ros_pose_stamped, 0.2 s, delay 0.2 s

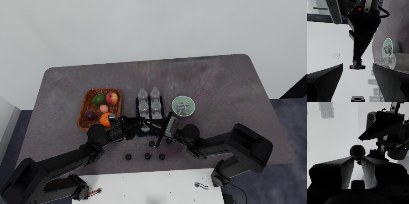R 230 -9 216, 46 88 13, -88 47 0, 12. L 232 21 215, 37 -93 0, -7 -2 -100, 56. Camera -93 -15 920, 51 -3 -86, -9 -100 -1
right_pose: {position: {x: 0.2302, y: -0.0094, z: 0.2157}, orientation: {x: -0.342, y: 0.564, z: 0.387, w: 0.644}}
right_gripper: {position: 0.0124}
left_pose: {position: {x: 0.2322, y: 0.0208, z: 0.2147}, orientation: {x: -0.161, y: 0.690, z: -0.697, w: 0.107}}
left_gripper: {position: 0.0556}

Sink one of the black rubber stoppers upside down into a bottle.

right_gripper: {position: 0.0000}
left_pose: {position: {x: 0.2377, y: 0.0125, z: 0.2151}, orientation: {x: -0.163, y: 0.687, z: -0.699, w: 0.114}}
left_gripper: {position: 0.0559}
